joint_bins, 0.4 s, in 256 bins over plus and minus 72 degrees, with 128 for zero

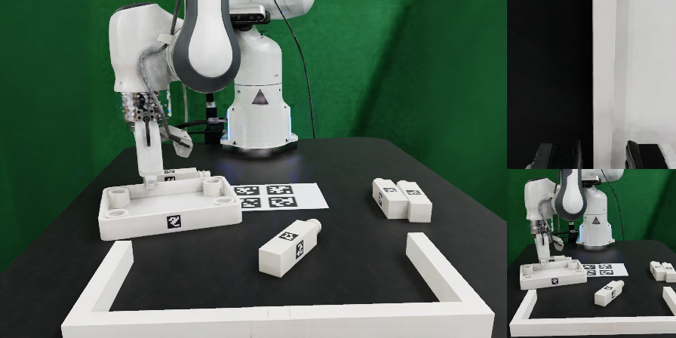R joints -18 21 -8 -156 50 176 48, 283 -219 39, 0 -1 -100, 98 18 0, 17. Camera 1018 -99 274, -95 8 -29, 9 100 -2

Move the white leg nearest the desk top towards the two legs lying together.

138 115 116 116 120 125 137 137
